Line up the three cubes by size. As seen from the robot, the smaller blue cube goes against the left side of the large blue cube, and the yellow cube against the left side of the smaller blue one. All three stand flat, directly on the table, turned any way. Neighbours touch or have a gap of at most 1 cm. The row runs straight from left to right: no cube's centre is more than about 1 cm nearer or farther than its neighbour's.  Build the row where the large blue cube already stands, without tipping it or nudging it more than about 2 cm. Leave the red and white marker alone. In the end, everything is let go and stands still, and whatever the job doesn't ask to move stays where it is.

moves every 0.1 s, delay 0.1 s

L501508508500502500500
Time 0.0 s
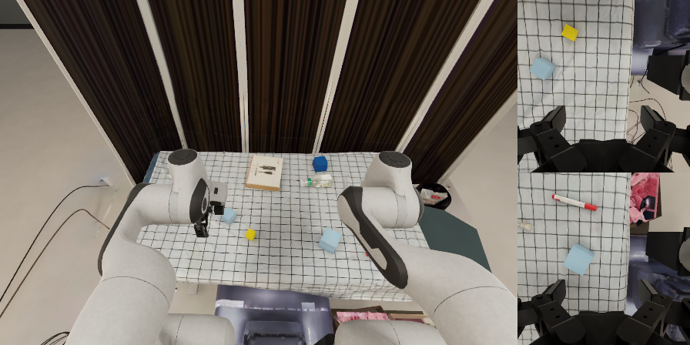C550 R585695354502600500498500400085e580610236 L460695358502600499498499400085e456609240

L502516515500504500500
L504528524500507500500
L505538530498510500500
L506541529497510500500
L506544531497511501500
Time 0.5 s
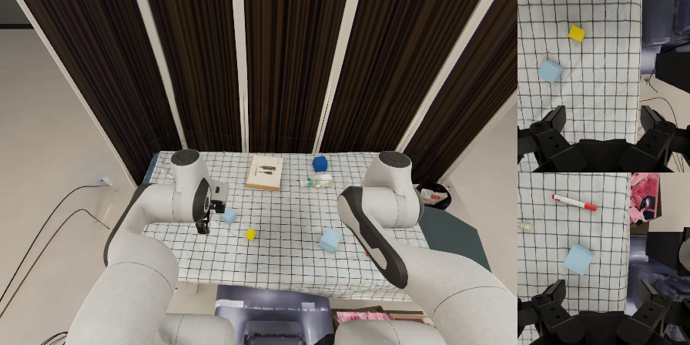C550 R585695354502600500498500400085e580610236 L460699363502600502492502400085e456607245

L506543534497512501500
L505541536497513501500
L505540538497514501500
L504540539498514501500
L503541539498514501500
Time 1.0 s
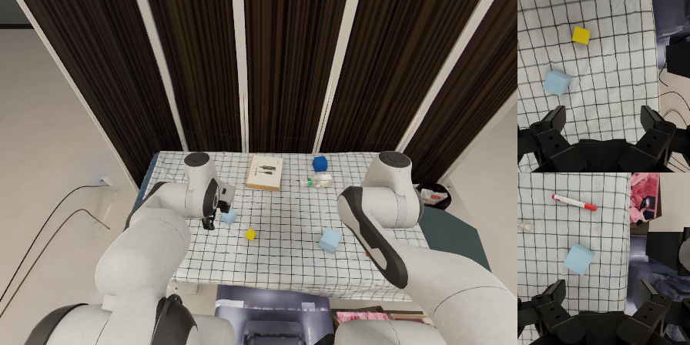C550 R585695354502600500498500400085e580610236 L463713374501600501479502402085e456603264

L503542539498514501500
L503543538498515501500
L503542538498515501500
L504543538498514501500
L504543539498514501500
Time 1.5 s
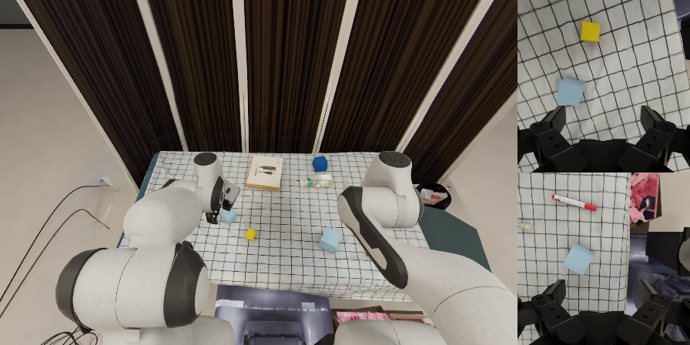C550 R585695354502600500498500400085e580610236 L465727386501600501462501407085e457603284

L504543538498513501500
L504541536498512501500
L504537531499510501500
L503532527499508501500
L503527522499507501500
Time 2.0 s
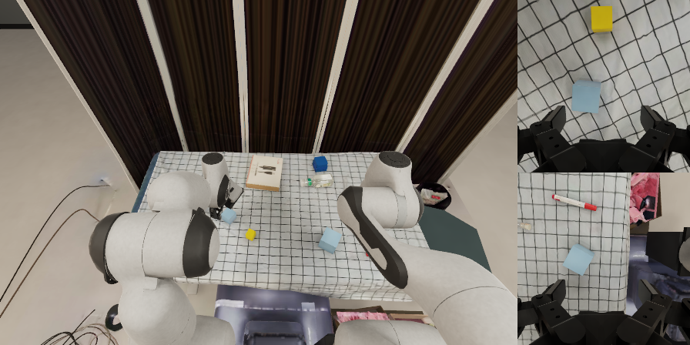C550 R585695354502600500498500400085e580610236 L466739397501600500450500413085e459607302

L502519516499505501500
L502516514500505501500
L502514512500504501500
L501514511500504501500
L501515510499504501500
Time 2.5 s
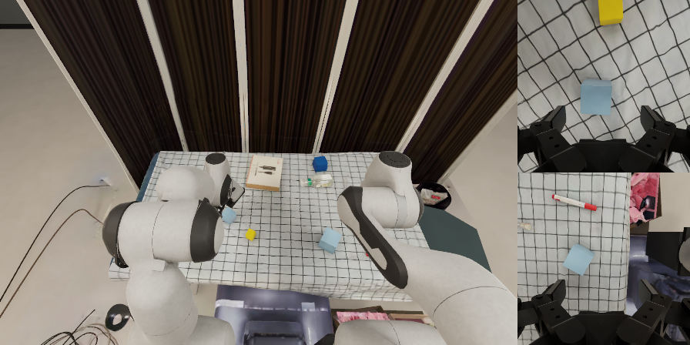C550 R585695354502600500498500400085e580610236 L467744402500600500446500416085e460610309

L501515510499504501500
L501516510499504501500
L501515510500504501500
L501512508500503501500
L501510506
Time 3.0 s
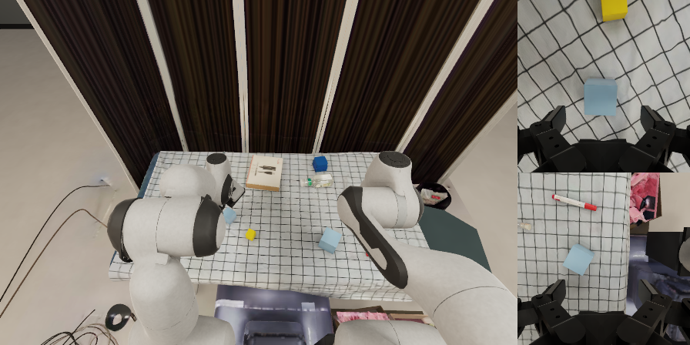C550 R585695354502600500498500400085e580610236 L467747404500600500445500417085e460612312

L501508504
L501507504
L501507504
L501507504
L501507504
L501507503
L501507503
L500506502
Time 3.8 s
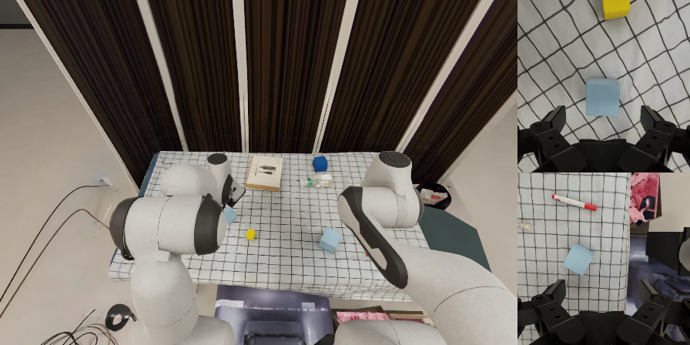C550 R585695354502600500498500400085e580610236 L467748405500600500444500417085e460612313

L500504502
L499502502
L499501501
hold
hold
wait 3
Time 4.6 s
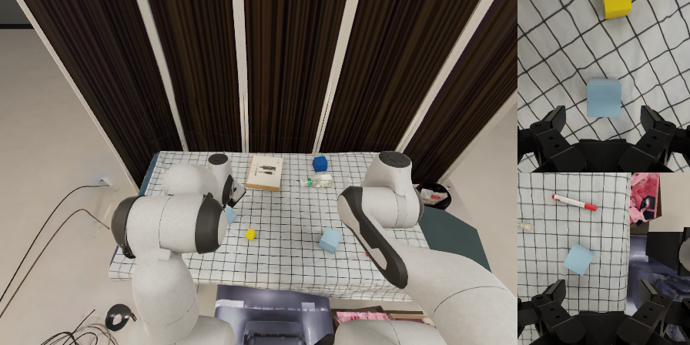C550 R585695354502600500498500400085e580610236 L468749405500600500443500418085e461613314

hold
hold
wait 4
L500510501
L500520500
L500529499
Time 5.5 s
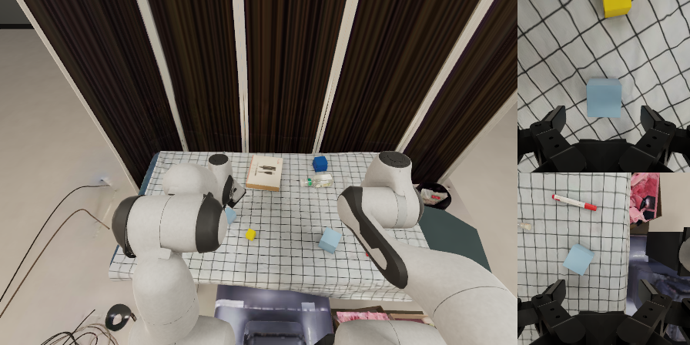C550 R585695354502600500498500400085e580610236 L467750405499600500443500418085e461614315

L500532499
L500530498
L500524499
L500517500
L500511501
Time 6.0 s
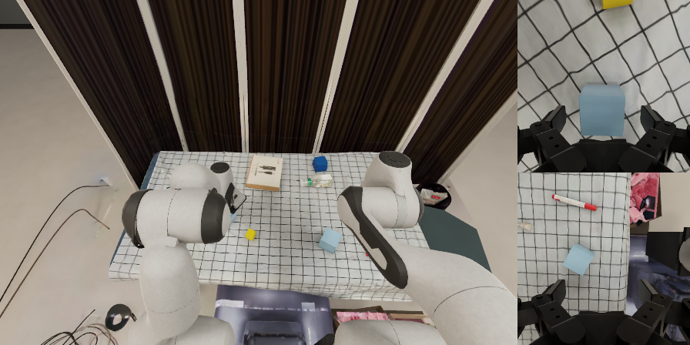C550 R585695354502600500498500400085e580610236 L467761405499600500443499418085e461618321

L500508502
L501505502
L501506501
L501507501
L501509500
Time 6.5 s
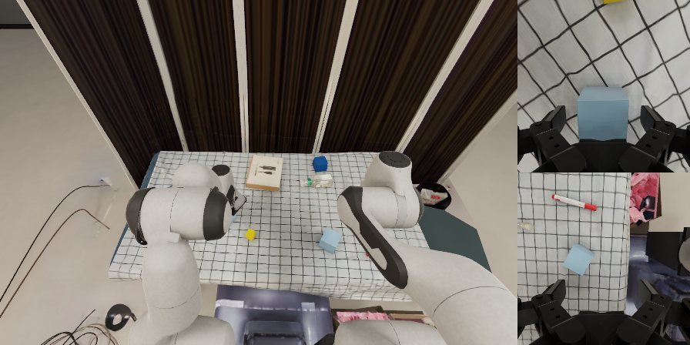C550 R585695354502600500498500400085e580610236 L467764405499600500443499418085e462620324

L501507500
L501504501
hold
hold
hold
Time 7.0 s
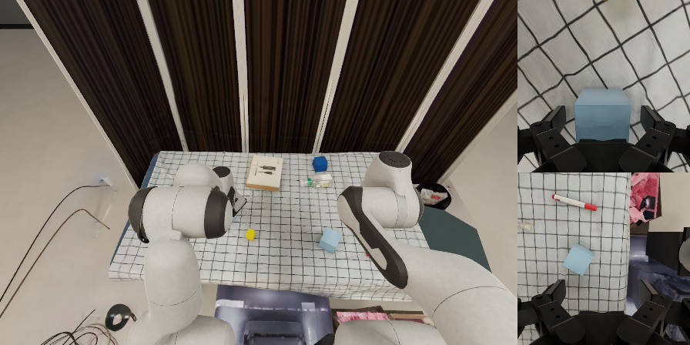C550 R585695354502600500498500400085e580610236 L467766405499600500443499418085e462621325

hold
hold
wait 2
L500499499500500499460
L500499499500500499460
L500499499500500499460
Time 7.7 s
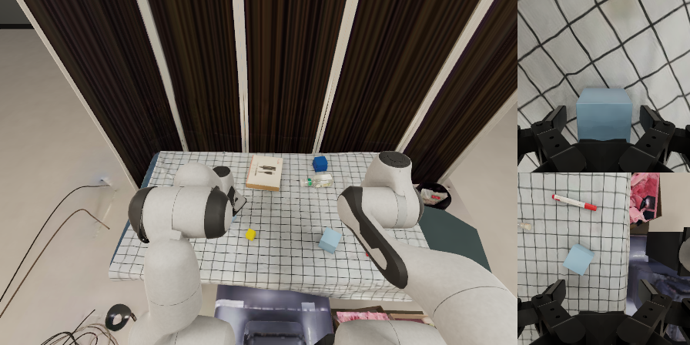C550 R585695354502600500498500400085e580610236 L467766405499600500443499418075e462621325

L500499499500500499460
L500499499500500499460
L500499499500500499460
L500499499500500499463
L500499499500500499463
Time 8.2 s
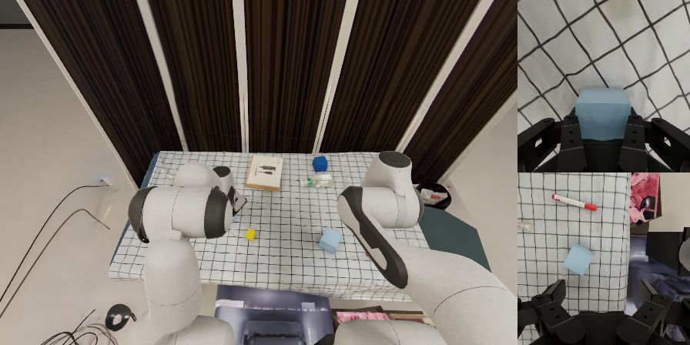C550 R585695354502600500498500400085e580610236 L467766405499600500442499418037e462621325

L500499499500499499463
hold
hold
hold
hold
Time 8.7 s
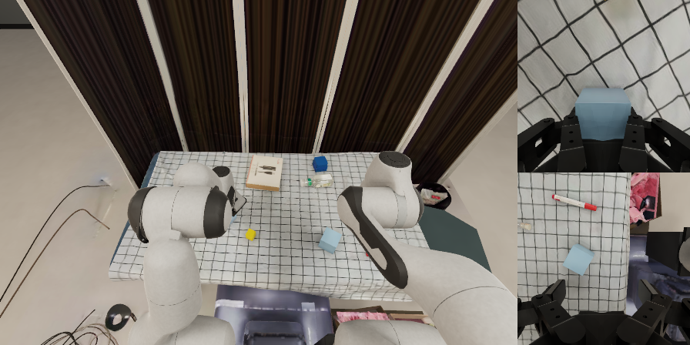C550 R585695354502600500498500400085e580610236 L467766405499600500442500418037e461620325

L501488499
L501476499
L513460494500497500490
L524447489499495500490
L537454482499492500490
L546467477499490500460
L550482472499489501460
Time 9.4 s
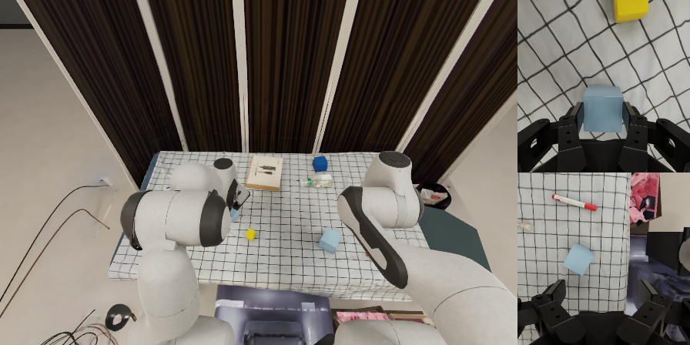C550 R585695354502600500498500400085e580610236 L473754406500600501445501416038e462616319

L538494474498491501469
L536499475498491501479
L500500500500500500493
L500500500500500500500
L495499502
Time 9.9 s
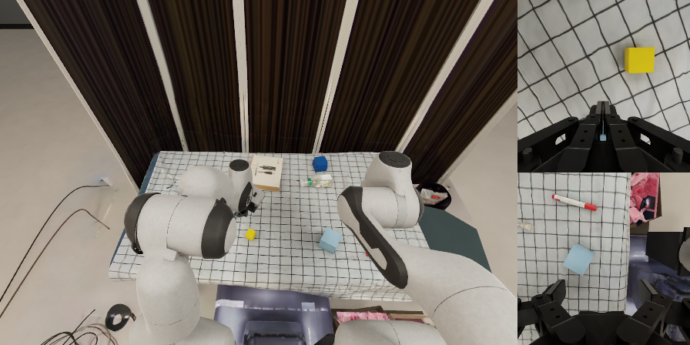C550 R585695354502600500498500400085e580610236 L487751400501600500450501413001e466613314

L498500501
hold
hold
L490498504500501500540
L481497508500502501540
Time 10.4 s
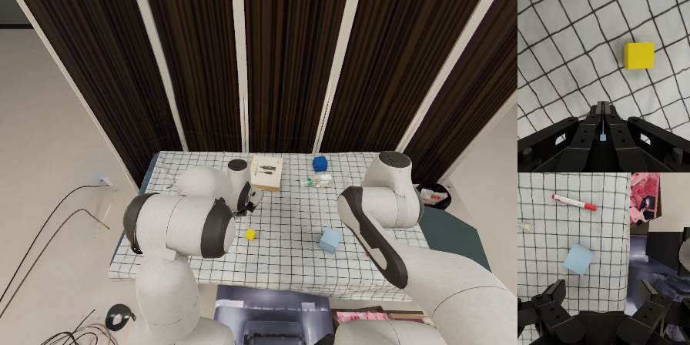C550 R585695354502600500498500400085e580610236 L486751401501600500450501413002e465613314

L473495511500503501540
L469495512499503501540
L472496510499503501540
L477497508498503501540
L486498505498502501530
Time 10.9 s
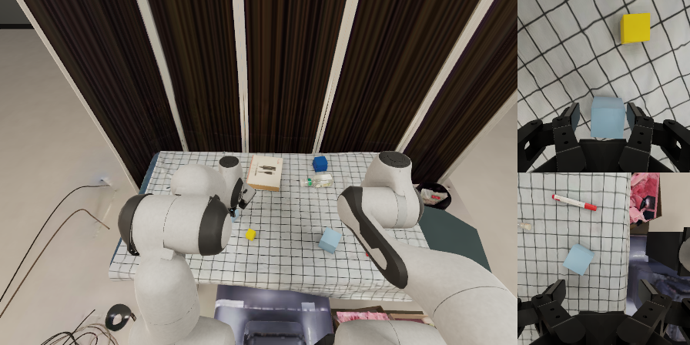C550 R585695354502600500498500400085e580610236 L477750405501600501447501415061e463613314

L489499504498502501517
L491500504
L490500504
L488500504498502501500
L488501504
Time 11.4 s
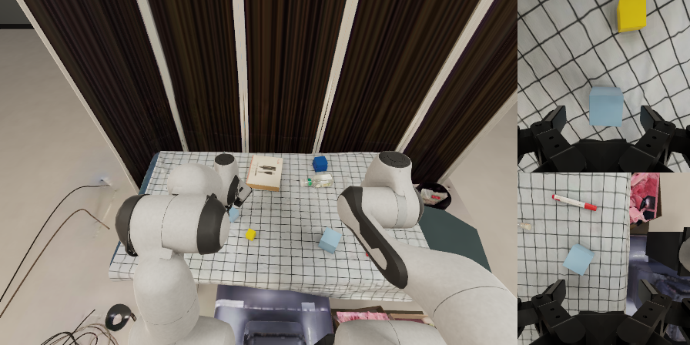C550 R585695354502600500498500400085e580610236 L474749406500600501446501416084e462613315

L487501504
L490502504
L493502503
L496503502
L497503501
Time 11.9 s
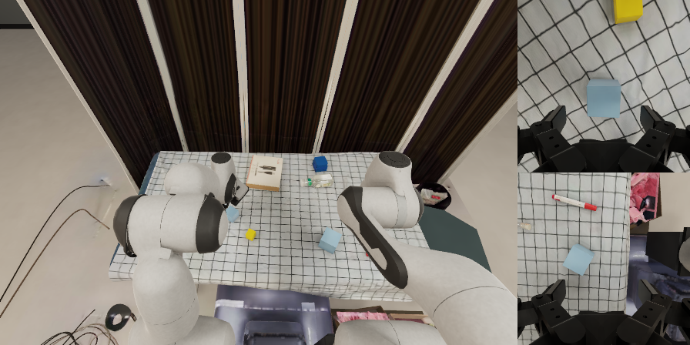C550 R585695354502600500498500400085e580610236 L471748407500600501445501417084e461613315

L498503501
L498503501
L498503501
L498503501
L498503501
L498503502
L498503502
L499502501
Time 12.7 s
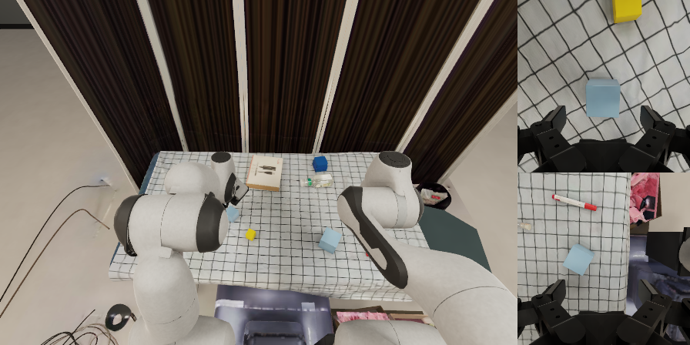C550 R585695354502600500498500400085e580610236 L470749407500600500445500417084e461614315

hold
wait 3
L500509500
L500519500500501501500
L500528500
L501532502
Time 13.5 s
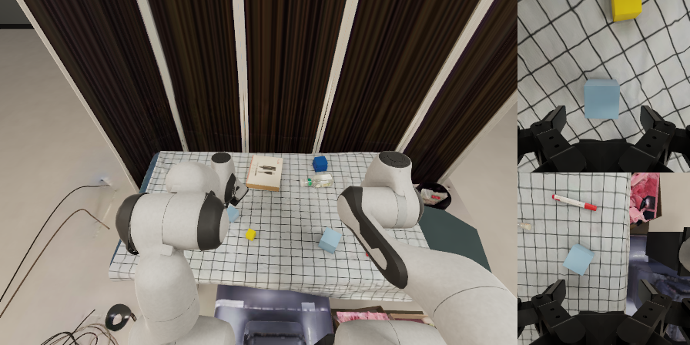C550 R585695354502600500498500400085e580610236 L470751407500600499445499417084e461615317

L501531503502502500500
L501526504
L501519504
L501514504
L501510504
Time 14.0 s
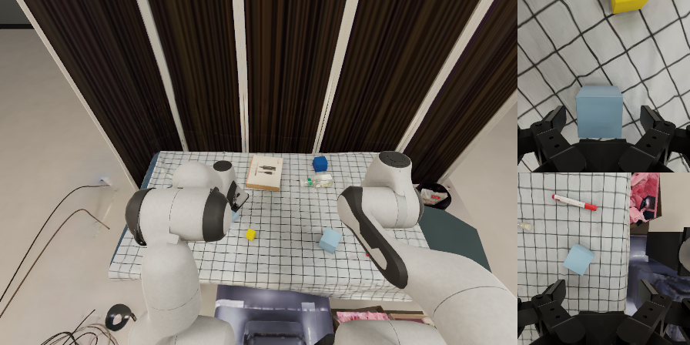C550 R585695354502600500498500400085e580610236 L470761406500600498443498418084e462619323

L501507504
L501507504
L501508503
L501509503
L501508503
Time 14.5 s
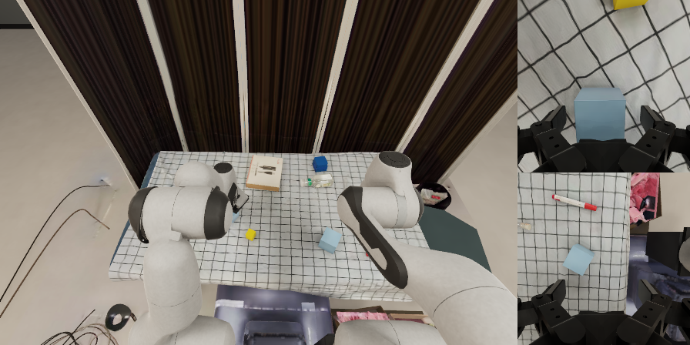C550 R585695354502600500498500400085e580610236 L470764407500600498443499418084e462620325

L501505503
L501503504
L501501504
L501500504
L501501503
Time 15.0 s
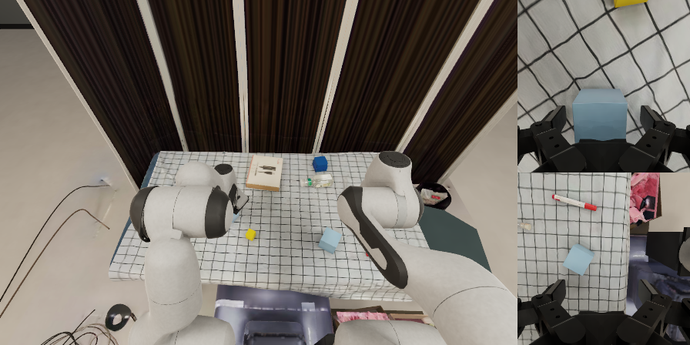C550 R585695354502600500498500400085e580610236 L470766407500600498443499418084e462621326

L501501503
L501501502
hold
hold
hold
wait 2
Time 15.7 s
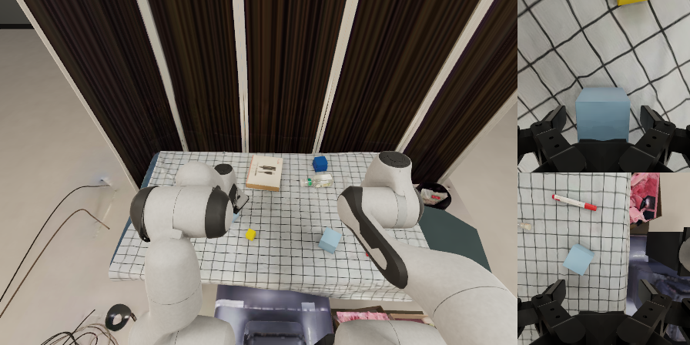C550 R585695354502600500498500400085e580610236 L470766408500600500443500418084e462621326

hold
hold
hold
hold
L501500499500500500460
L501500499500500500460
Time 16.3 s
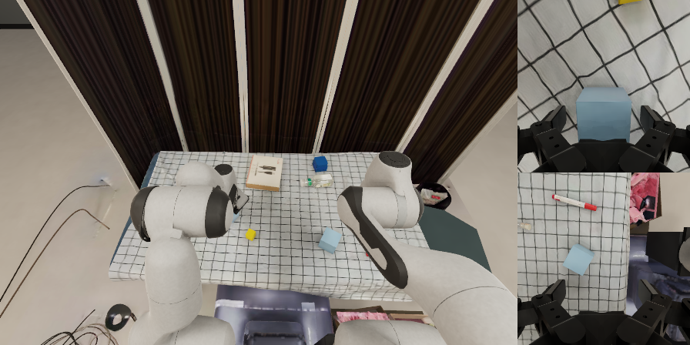C550 R585695354502600500498500400085e580610236 L470766408500600500443500418084e462621326

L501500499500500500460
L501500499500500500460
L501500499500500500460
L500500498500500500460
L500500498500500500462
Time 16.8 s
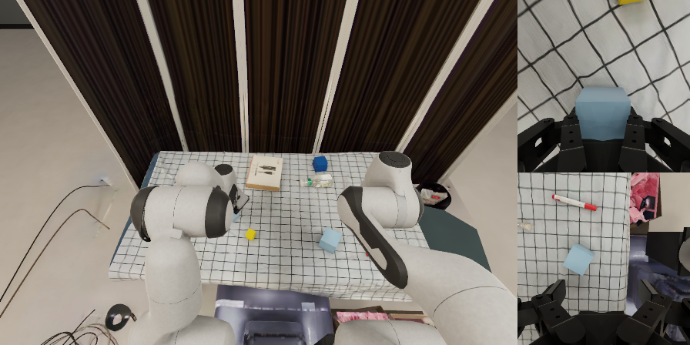C550 R585695354502600500498500400085e580610236 L470766408500600500443500418038e462621326

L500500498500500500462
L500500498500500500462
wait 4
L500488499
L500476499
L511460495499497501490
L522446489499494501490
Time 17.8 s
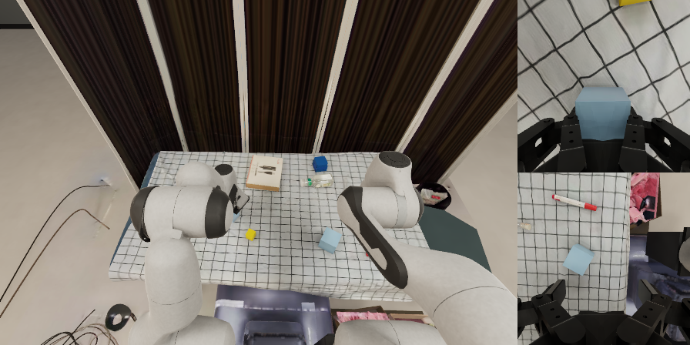C550 R585695354502600500498500400085e580610236 L471765408500600500443500418037e462621325

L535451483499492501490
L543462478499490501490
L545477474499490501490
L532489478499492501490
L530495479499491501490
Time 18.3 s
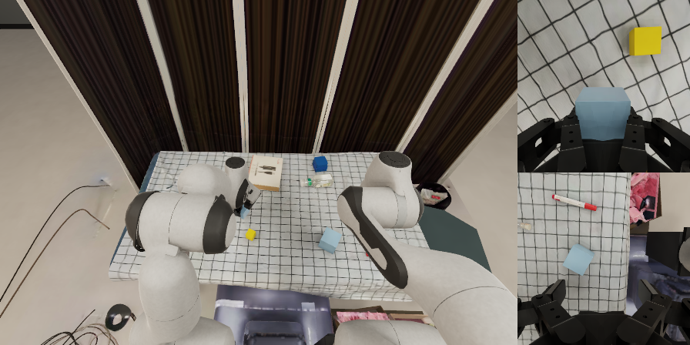C550 R585695354502600500498500400085e580610236 L485752404501600501450501414037e466614316

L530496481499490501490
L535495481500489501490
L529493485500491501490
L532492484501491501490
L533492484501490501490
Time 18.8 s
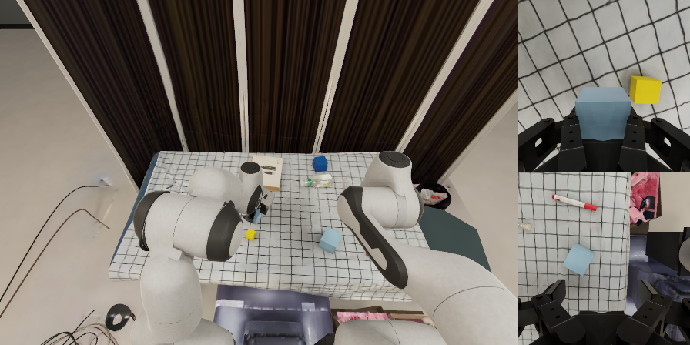C550 R585695354502600500498500400085e580610236 L498753397501600499458499409037e469614314

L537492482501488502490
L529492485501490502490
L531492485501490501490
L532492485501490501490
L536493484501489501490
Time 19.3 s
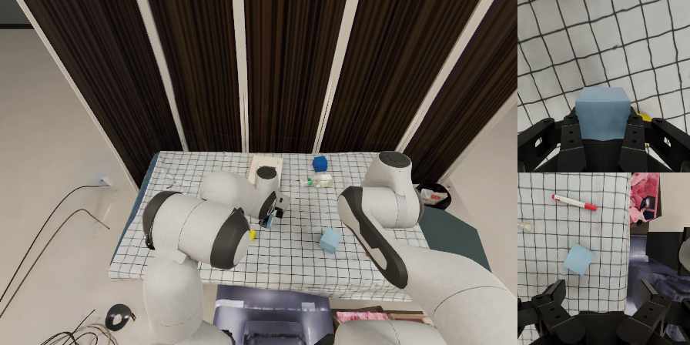C550 R585695354502600500498500400085e580610236 L512753391501600499468499405037e474614312

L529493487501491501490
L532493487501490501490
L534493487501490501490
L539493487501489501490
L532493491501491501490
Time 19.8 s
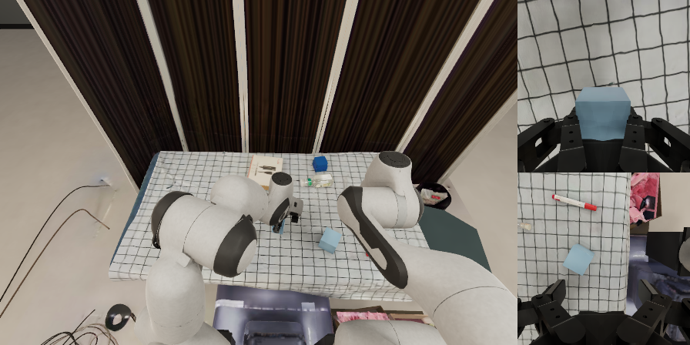C550 R585695354502600500498500400085e580610236 L525753384501600499479499402037e477614310

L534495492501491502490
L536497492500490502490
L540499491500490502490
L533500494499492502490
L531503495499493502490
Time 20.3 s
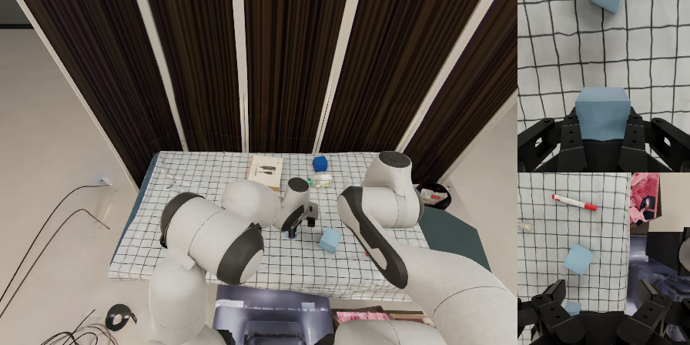C550 R585695354502600500498500400085e580610236 L538751378501600500488500401037e481614308

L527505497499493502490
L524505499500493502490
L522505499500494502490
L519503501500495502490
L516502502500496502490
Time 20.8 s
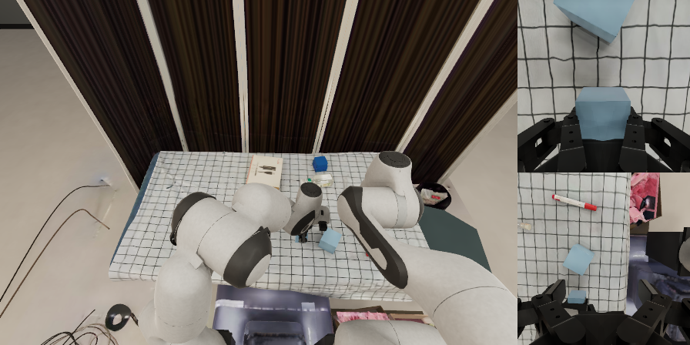C550 R585695354502600500498500400085e580610236 L548753374502600500494500400037e485616309

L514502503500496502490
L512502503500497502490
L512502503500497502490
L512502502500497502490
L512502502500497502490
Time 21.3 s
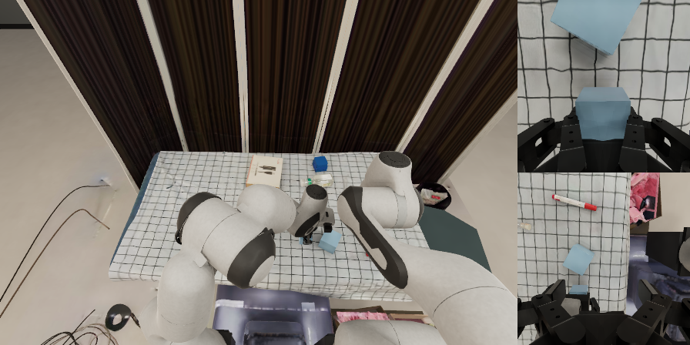C550 R585695354502600500498500400085e580610236 L552754373502600500495500400037e487617309

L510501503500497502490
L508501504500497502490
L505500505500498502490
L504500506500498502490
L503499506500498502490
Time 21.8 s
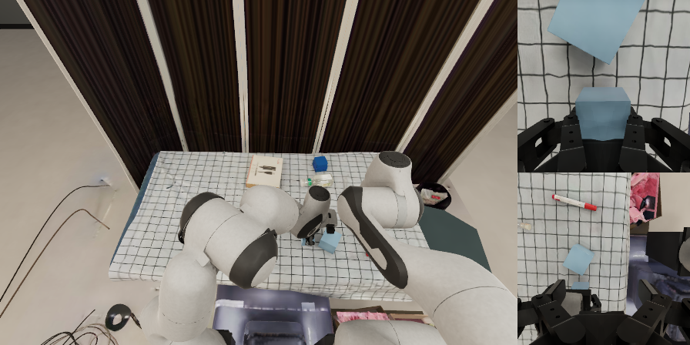C550 R585695354502600500498500400085e580610236 L554754372502600500496500400037e488617309

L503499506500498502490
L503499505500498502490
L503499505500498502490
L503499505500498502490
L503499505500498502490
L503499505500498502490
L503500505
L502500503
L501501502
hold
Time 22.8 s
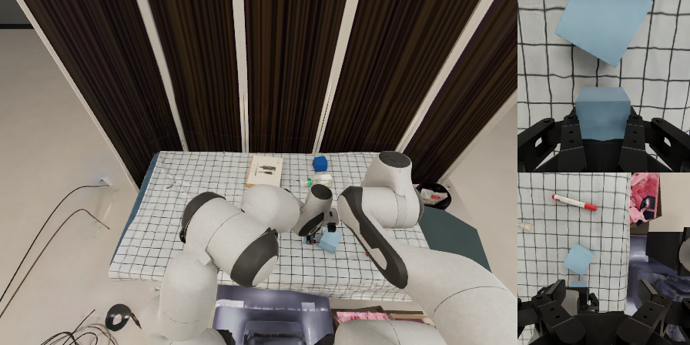C550 R585695354502600500498500400085e580610236 L554754373500600500498500400037e489618310

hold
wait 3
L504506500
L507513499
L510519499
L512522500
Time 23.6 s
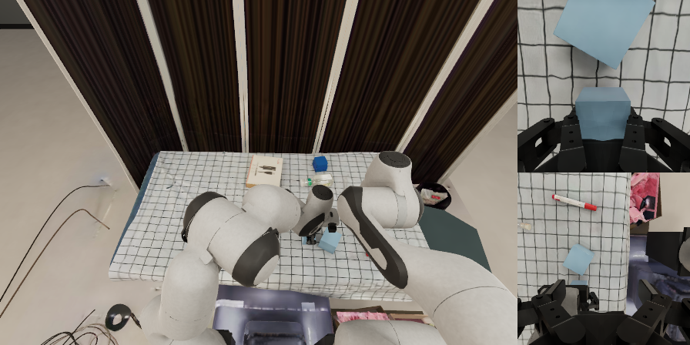C550 R585695354502600500498500400085e580610236 L555756373500600499498499400037e490619311

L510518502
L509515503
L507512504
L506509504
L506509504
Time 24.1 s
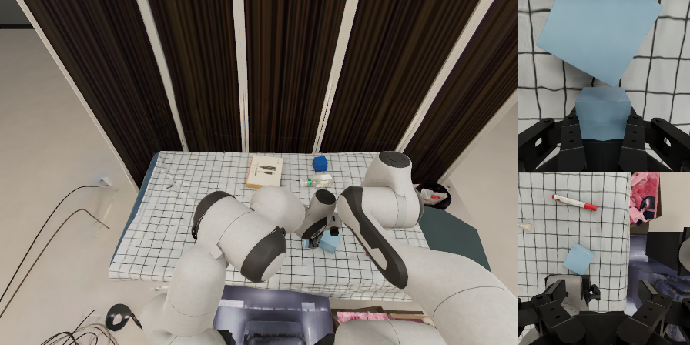C550 R585695354502600500498500400085e580610236 L558762372499600498498498400037e493623314

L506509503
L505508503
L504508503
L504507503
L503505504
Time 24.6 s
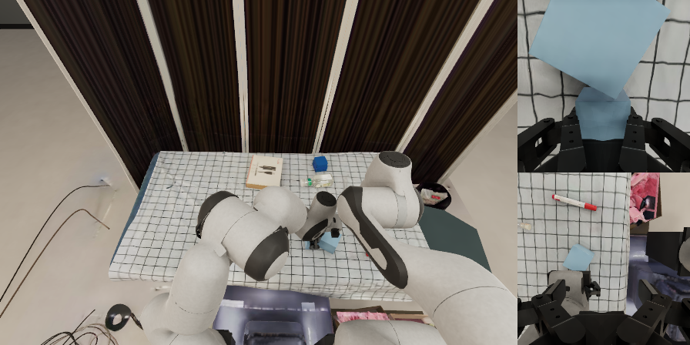C550 R585695354502600500498500400085e580610236 L559765372499600498498498400037e495624315

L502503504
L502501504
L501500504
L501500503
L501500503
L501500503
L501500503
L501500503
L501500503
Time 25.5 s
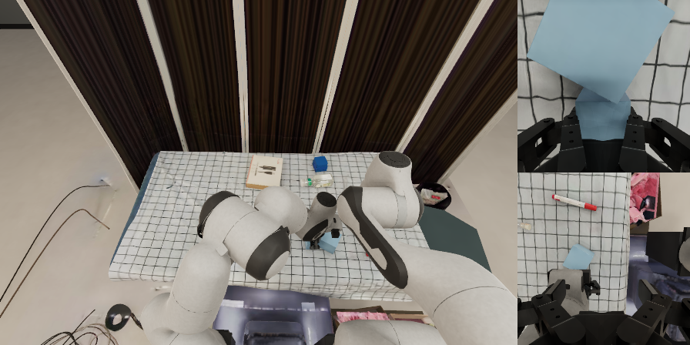C550 R585695354502600500498500400085e580610236 L560765372499600498498498400037e495625316

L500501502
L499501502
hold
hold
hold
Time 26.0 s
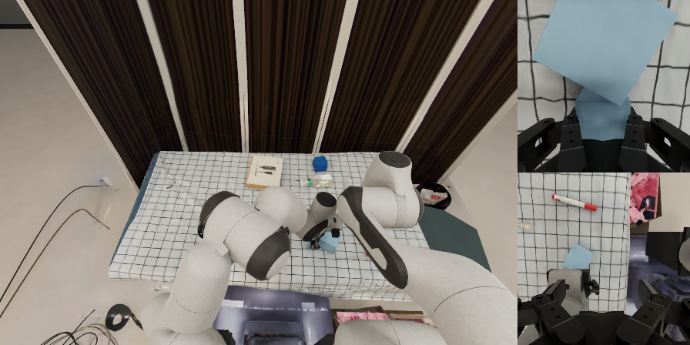C550 R585695354502600500498500400085e580610236 L560765373500600500498500400037e496625316

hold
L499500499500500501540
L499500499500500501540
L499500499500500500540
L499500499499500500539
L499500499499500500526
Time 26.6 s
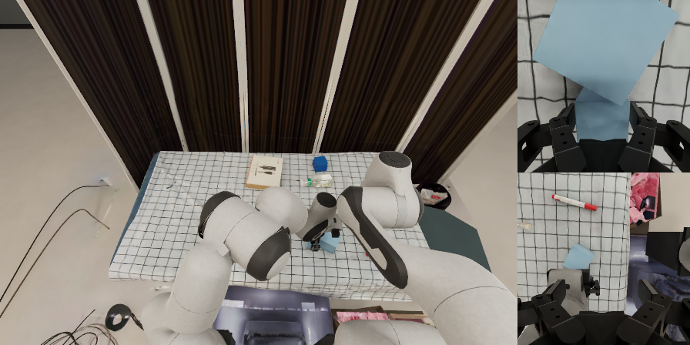C550 R585695354502600500498500400085e580610236 L560766373500600500498500400065e496625315

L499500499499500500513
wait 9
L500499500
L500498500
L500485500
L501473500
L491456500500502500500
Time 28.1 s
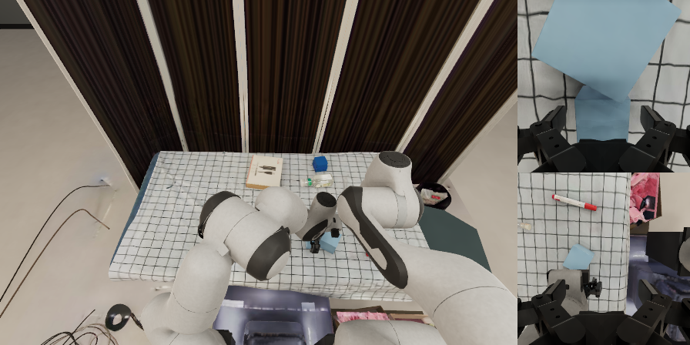C550 R585695354502600500498500400085e580610236 L559765373499600499498499400085e495625315

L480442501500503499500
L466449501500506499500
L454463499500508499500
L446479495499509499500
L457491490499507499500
